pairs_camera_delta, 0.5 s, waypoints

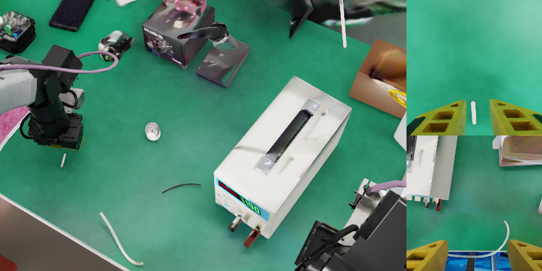R 182 155 639, 24 4 97, 87 43 -24, 52. L -285 18 1037, 0 47 88, 99 12 -6, 20. Camera 947, 0 -48 -88

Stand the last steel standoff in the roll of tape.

R: position x=+0 y=+0 z=+0 rotation rx=-0.1 ry=+0.0 rz=+0.0 grip=-1 | L: position x=-6 y=+12 z=+3 rotation rx=-2.8 ry=-0.8 rz=-0.4 grip=+1
